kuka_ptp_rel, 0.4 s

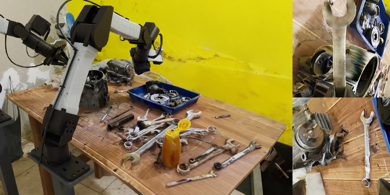R joints 8 123 102 -30 -31 52, 536 -70 142, 47 58 -67, -33 -58 -74, 63. L joints -8 62 41 -21 26 -54, 300 117 171, 60 -52 -61, 29 -57 77, 10. Camera -311 -797 463, 72 57 -39, 63 -78 1

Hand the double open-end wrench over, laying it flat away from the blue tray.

R: PTP_REL {A1 1.18, A2 14.08, A3 17.51, A4 -12.75, A5 27.52, A6 -14.24}
R: GRIP(64.3)
L: PTP_REL {A1 5.03, A2 -9.13, A3 -8.61, A4 -14.17, A5 -12.52, A6 28.84}
L: GRIP(0.0)
